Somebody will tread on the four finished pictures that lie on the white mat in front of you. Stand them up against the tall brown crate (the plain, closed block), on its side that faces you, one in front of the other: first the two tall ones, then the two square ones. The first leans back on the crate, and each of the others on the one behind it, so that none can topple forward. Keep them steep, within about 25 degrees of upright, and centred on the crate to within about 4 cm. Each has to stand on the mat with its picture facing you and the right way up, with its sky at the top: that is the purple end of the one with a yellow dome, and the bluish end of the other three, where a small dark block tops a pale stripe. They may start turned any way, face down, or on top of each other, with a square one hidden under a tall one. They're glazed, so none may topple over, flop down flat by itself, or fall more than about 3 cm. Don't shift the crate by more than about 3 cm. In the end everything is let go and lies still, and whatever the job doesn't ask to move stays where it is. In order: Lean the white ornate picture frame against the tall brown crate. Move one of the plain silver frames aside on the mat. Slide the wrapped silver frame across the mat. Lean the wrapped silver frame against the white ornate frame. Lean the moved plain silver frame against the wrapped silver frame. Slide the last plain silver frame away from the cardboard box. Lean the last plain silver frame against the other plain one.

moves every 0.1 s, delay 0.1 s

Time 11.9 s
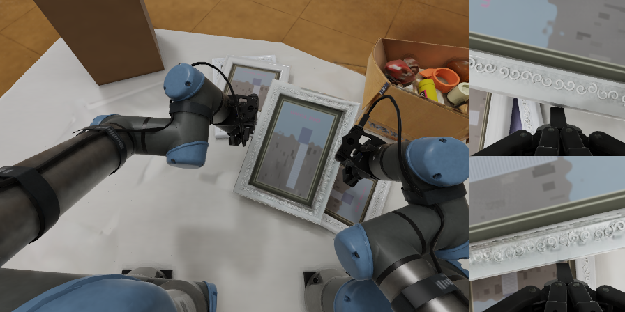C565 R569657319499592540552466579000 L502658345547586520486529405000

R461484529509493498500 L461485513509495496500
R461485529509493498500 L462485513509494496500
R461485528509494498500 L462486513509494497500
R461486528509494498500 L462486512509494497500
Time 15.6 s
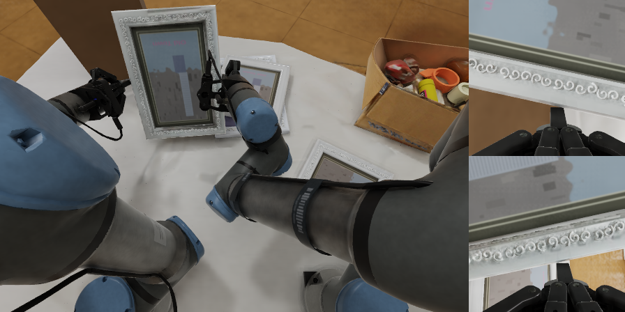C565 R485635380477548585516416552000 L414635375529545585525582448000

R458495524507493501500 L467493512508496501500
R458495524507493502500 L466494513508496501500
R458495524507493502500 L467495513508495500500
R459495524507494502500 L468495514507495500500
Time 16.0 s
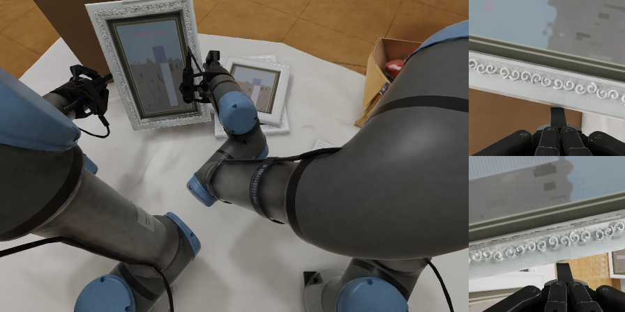C565 R471634390469539587513412545000 L400633379522537590526587458000

R459495524507494501500 L468496514507496500500
R459497524507495502500 L468496515507496501500
R458497524506494502500 L468497515507496501500
R459499525506495502500 L469498516506496501500
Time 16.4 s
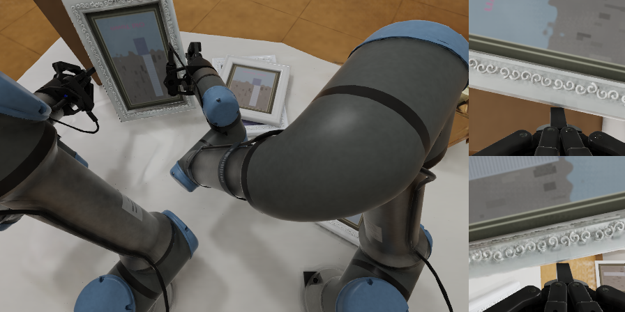C565 R457633399464531588513408538000 L387632384516529594528590468000

R459499525506494502500 L469500517506497501500
R460502526506495502500 L470502518505497501500
R460503526505495502500 L470503519505497501500
R460506526504496501500 L471506521505497501500
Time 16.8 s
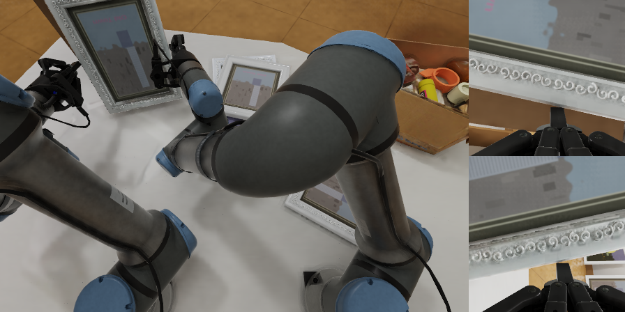C565 R444633410459524588512406532000 L375632391511523597528593475000

R461508526504496501500 L471508522505498502500
R464510525502496501500 L475510523503499501500
R468511523502497501500 L478510523
R477508518 L486508521
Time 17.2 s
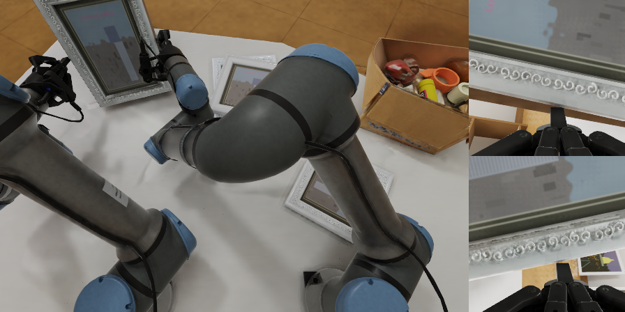C565 R432636420456521587513405529000 L364636398507519598527594480000

R483507515 L492507518
R490504511 L499505514
R491504509 L500505512
R493505504 L502505508
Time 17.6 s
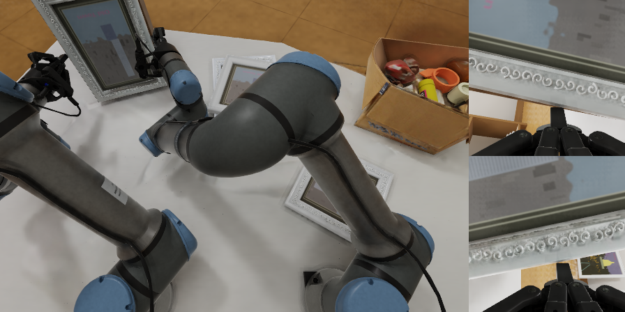C565 R429639425456520587512405528000 L361638404508519598527594480000

R494506502 L503506506
R495504499 L504504503
R495501499 L504501503
R495499498 L504499501
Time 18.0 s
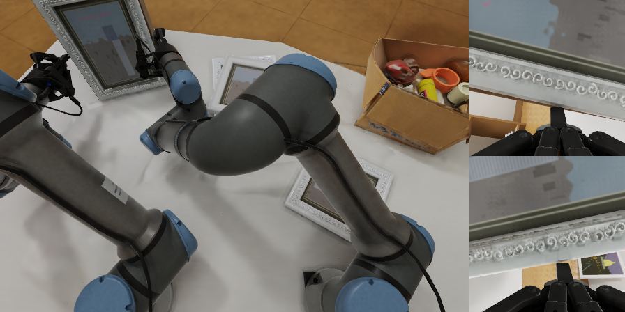C565 R429640426456520587512405528000 L360639405508519598527594480000

R495499498 L505500501
R496499498 L505500501
R496499497 L505500501
R495499497 L504500501
R495499497 L504500501
R495499498 L504500501
R495499498 L504499501
R502499500 L498499499
R508499501 L491499497
R514495495 L490495489
R519490490 L491493481
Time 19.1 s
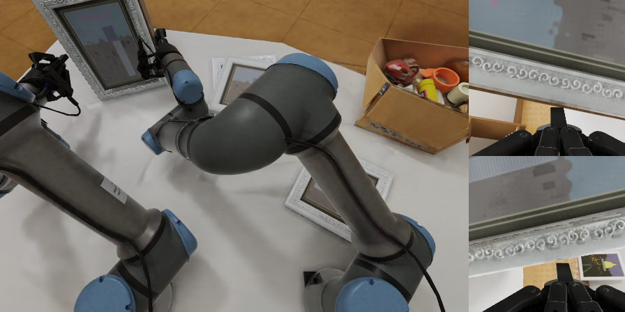C565 R431641426455520587512405529000 L358639404509519598527594479000

R519481471 L504484466
R519476459 L511477457
R528477452496502499500 L526478457496501500500
R537483455492503498500 L534483464493502499500
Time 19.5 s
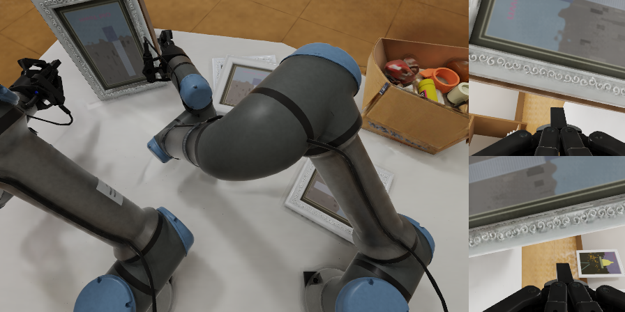C565 R438634413455521587512405529000 L361633390509520598528594478000

R551495465486505497500 L547495480487505498500
R557504473483506497500 L552504492483506497500
R568516485478508497500 L563517509478508497500
R573522491475509497500 L568523518475509497500
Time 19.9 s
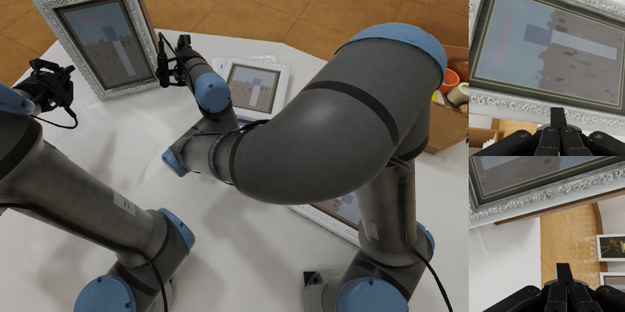C565 R458635402462541583511413548000 L380634386517539591529586458000

R577527496473510497500 L573527525474510497500
R576527496474510498500 L572526525474510498500
R575527495474510499500 L573527524474509500500
R575526494474510500500 L572527524474509501500
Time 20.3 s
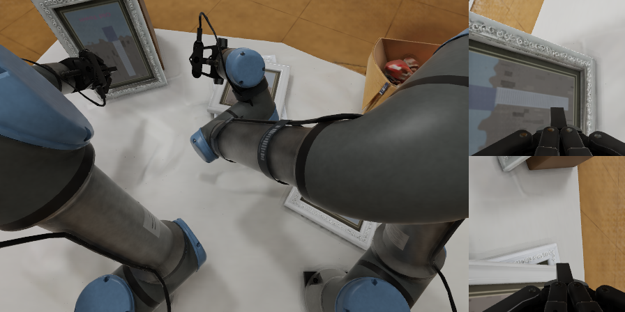C565 R482644401473565571515430570000 L404643394527563573525569432000

R573526494474510501500 L573527524474509501500
R572525495475510502500 L572528524474509501500
R570525496475509503500 L572527523474509503500
R570525496475509504500 L572527523475509504500
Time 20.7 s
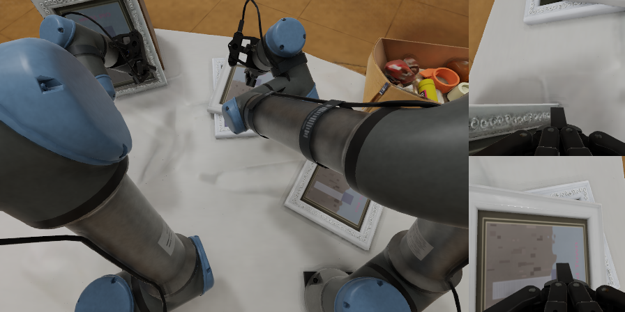C565 R512655398479587545527460588000 L434655404534585541513538409000

R569526496475509505500 L572527522475509505500
R568527494475510505500 L572527522475509505500
R563525495477509505500 L567526520477509505500
R556522496479508505500 L561523519480508505500
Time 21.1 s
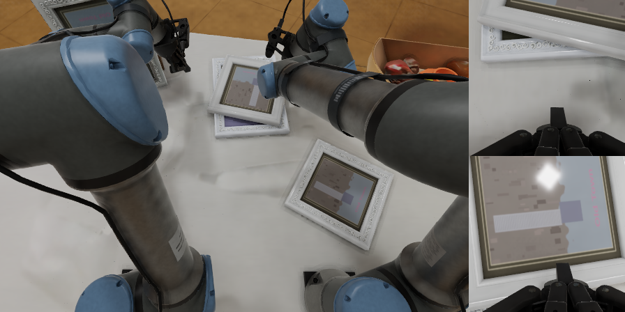C565 R534663396478595522538488592000 L457663411531594512502512401000

R540516498486505504500 L543517513486505504500
R527511498491503503500 L529511509490503503500
R511505499496501501500 L512505503496501502500
R505502500 L505502502
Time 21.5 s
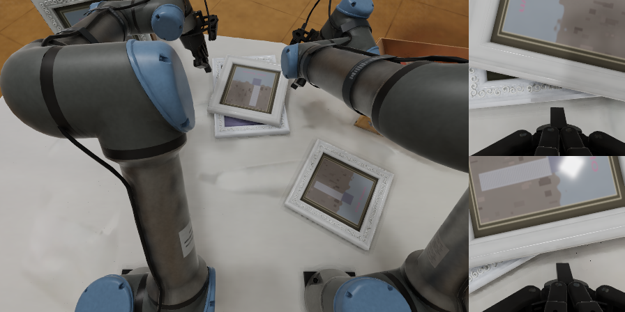C565 R548669395474596506543506590000 L472669416527596493495494400000

hold
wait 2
R500504500 L500502500
R500508499 L500506500
R500511499 L500510499
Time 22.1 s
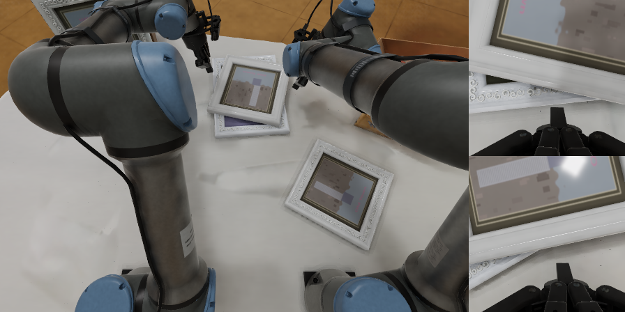C565 R548670396474596506544506590000 L472670416527596493496494400000

R500511499 L500512499
R500508499 L499511498
R500509499 L499510499
R500510499 L499511499
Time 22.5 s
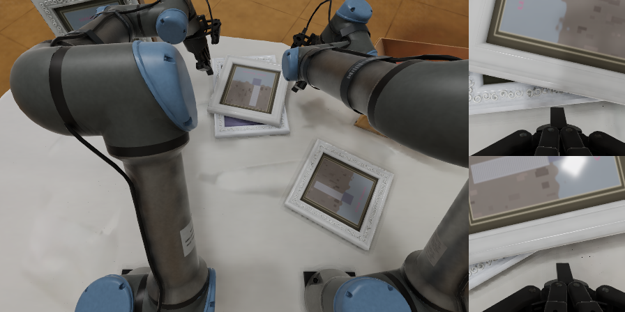C565 R548673395474596506544506590000 L472673416527596493495494400000

R500508500 L499510500
R500507499 L500510499
R500507499 L500509499
R499508500 L500510499
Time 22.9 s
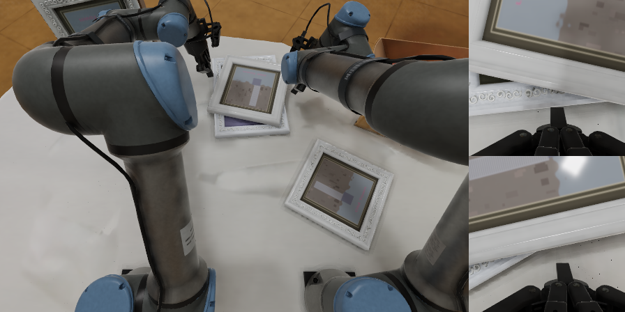C565 R548676395474596506544506590000 L472676416527596494495495400000

R499507500 L500509500
R497507500 L502509499
R496506500 L504509498
R494505501 L507508497
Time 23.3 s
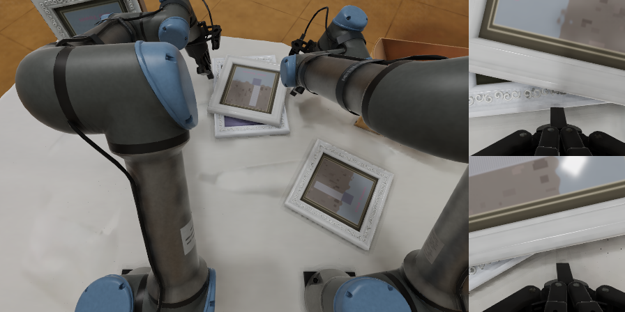C565 R547679395474596506544506590000 L473678416526596494496495400000

R493504501 L508507498
R493503502 L508505498
R493501502 L507504498
R495500502 L506503498
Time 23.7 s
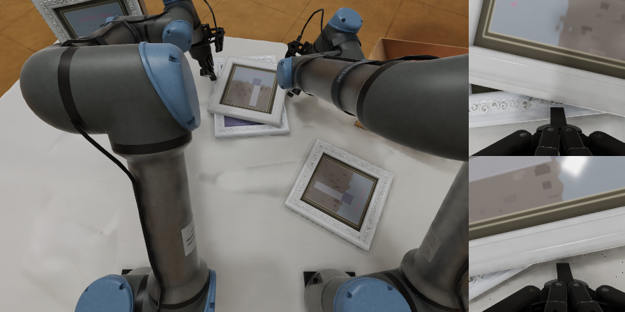C565 R545680396474596506544506590000 L475679415526596493496494400000

R496500501 L504502498
R498500501 L502502499
R498500501 L502502498
R498500501 L502501499
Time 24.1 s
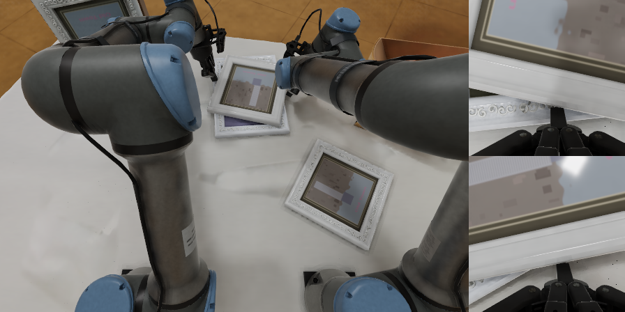C565 R545680396474597506544506590000 L476679415526596493496494400000

R498499501 L502501499
R498499501 L502501499
R498499500 L502501499
R498499500 L502501499
R498499500 L502501499
R497495501 L503497499
R496491501 L504494499
R493488499 L501490496
R490486499 L498488495
R481489494501498501500 L488491488500498499500
R474492491501496501500 L480495483499497499500
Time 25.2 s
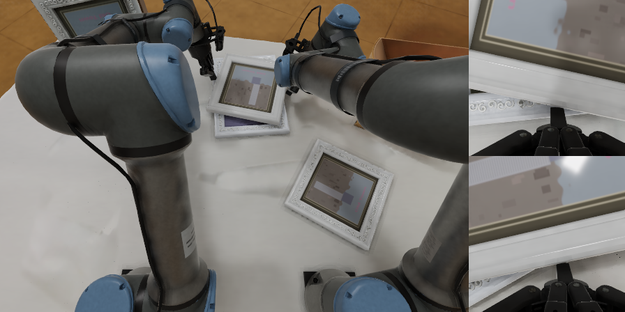C565 R543677395475597505544506590000 L474677414526596493496494400000

R466495487501495501500 L472498476500496499500
R464495487501495501500 L469498475500496499500
R462496485500495501500 L467499472500496499500
R462496485501495501500 L467499473500496499500
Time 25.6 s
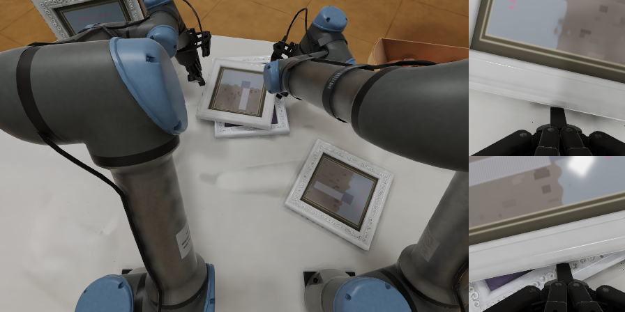C565 R533676391474597504539506592000 L463676405527596494501494400000

R462497485501495501500 L467499473500496499500
R461497485501495501500 L467499474500495500500
R461497486500495501500 L467499474500495500500
R461497485500495501500 L467500473500495500500
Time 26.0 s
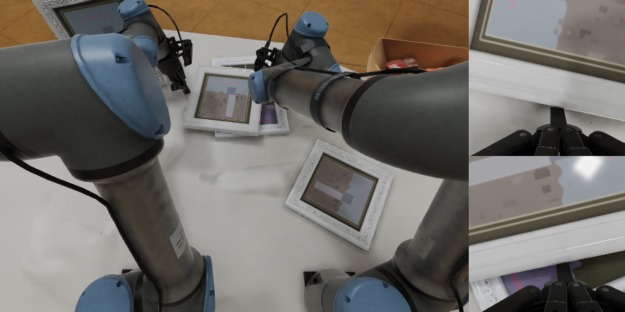C565 R520676385474597503534506594000 L450676396527596496507494400000

R461496485501495501500 L467499473500496499500
R461496484501495501500 L467499473500496499500
R461496485501495501500 L467499473500496499500
R460497485500495501500 L467500472500496499500
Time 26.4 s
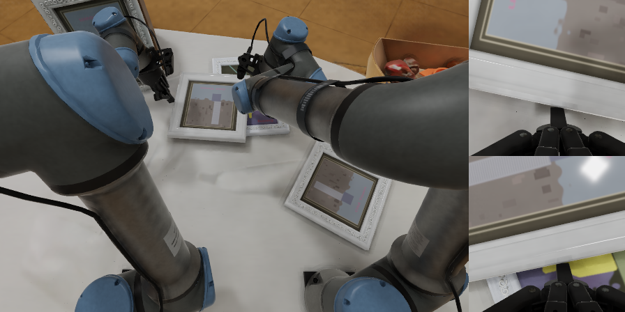C565 R508676379474597501528506596000 L437676386527596498513494401000

R460496485501495501500 L467500473500496499500
R460496484501495501500 L467500473500495500500
R460496484501494501500 L467500473500495500500
R460497484500494501500 L467500472500495500500
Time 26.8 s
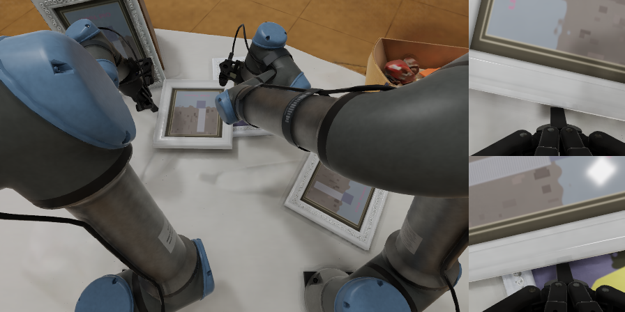C565 R493676373474597500522506597000 L422676375527596500520494402000

R460497485500495501500 L467500472500496499500
R460497484500495501500 L467500472500496499500
R459497484500495501500 L466500473500496499500
R459497484501495501500 L467500473500495499500
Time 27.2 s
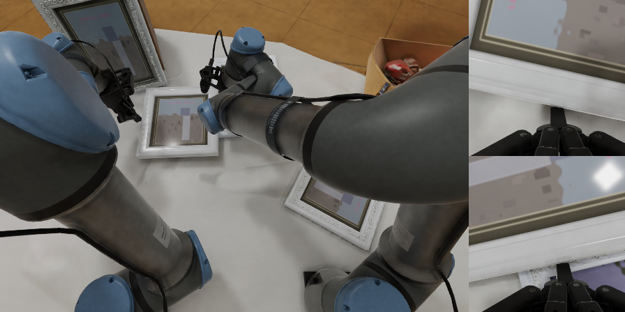C565 R482676368474597498516507598000 L410676366527596501524494403000

R459498485501495501500 L467500473500495499500
R459498485501495501500 L467500472500495500500
R459498484500495501500 L467500472500496500500
R459497484500495501500 L467500472500495500500
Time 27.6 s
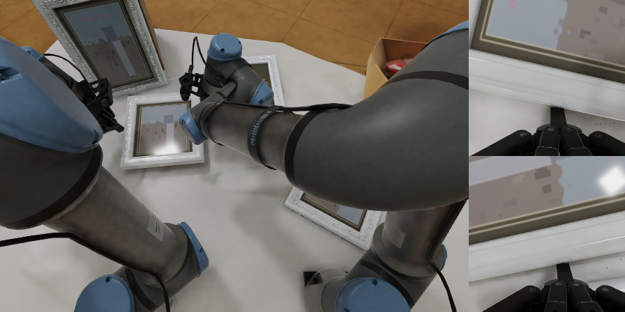C565 R466676362474597497510506599000 L395675355527596503531494405000

R459497483500494501500 L467500472500495499500
R458498483500494501500 L467501472500495499500
R458498483500495500500 L467501472500496499500
R458498483500495500500 L467501472500496499500
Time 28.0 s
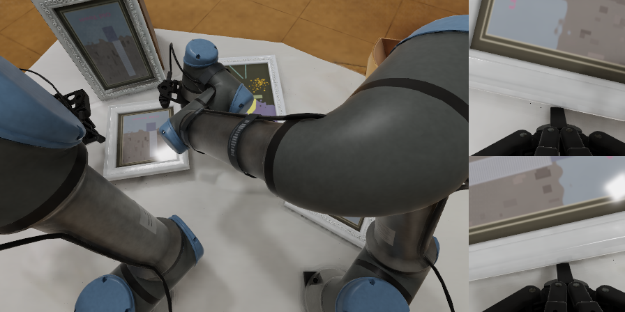C565 R453676356474597495503506600000 L382675345527596505537494407000

R458497483500495501500 L468500472500495499500
R459498483500495501500 L468500472500495499500
R458498483500495501500 L468501472500495499500
R458499482500495501500 L467502472500496499500
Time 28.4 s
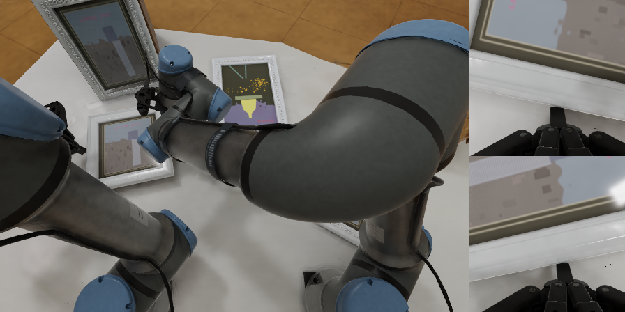C565 R439676350475597493497506600000 L369675335526596507543495410000

R458501482500495501500 L468504473500495499500
R458503482500495501500 L468506473500495499500
R464505485500495501500 L473509477500496499500
R469507487500496501500 L479511481500497499500
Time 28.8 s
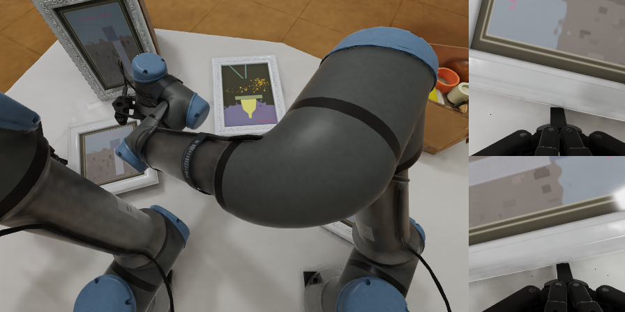C565 R425678344475597492492506599000 L357677325526596508548495412000

R481509492 L489513490
R488510495 L495514494
R494509498 L501514499
R495509498 L503513499
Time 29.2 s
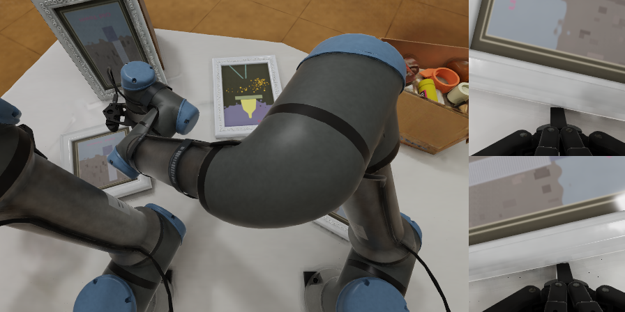C565 R421681343475597491490506599000 L353680322526596509549495413000

R496508498 L503512500
R497507498 L504511500
R497504498 L504507500
R497501498 L504504500
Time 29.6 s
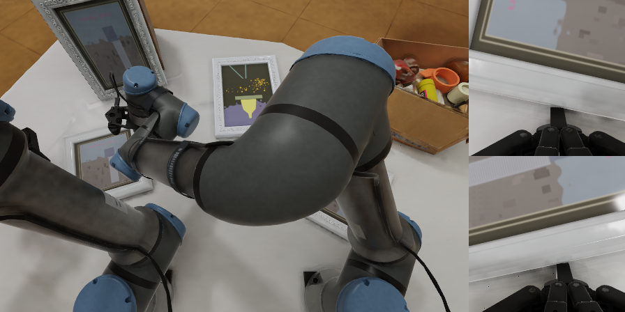C565 R421685343475597491490506599000 L353684322526596509549495413000

R497499498 L503502500
R497498498 L503502500
R497498498 L503502500
R496498498 L503502500
R496498498 L503502500
R496498498 L503502500
R503498500 L497502498
R510498502 L490502496
R514491504 L487495496
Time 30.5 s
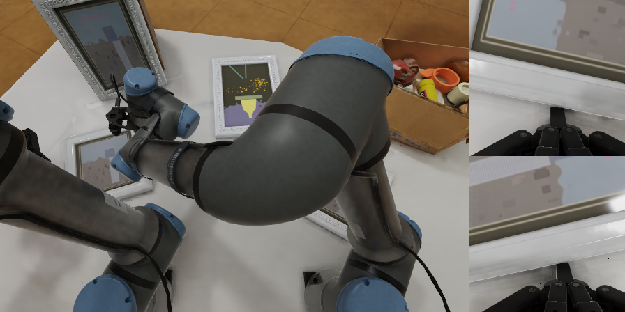C565 R422685343475596491489506599000 L352684321527596509549494413000

R513485505 L487488496
R509475504 L495477499
R507470503 L500471501
R521468511 L519470514500501500500
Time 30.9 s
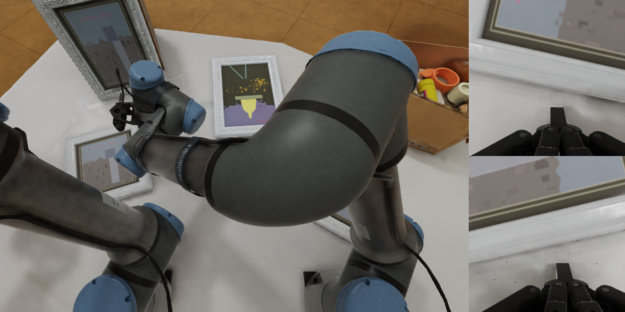C565 R425680344475596491489506599000 L349679321527596509549494413000

R536471518500502499500 L534474524500502500500
R556482528501503499500 L553483537500504499500
R563490532501504498500 L561492541500504498500
R570498535501504499500 L567500546500504498500
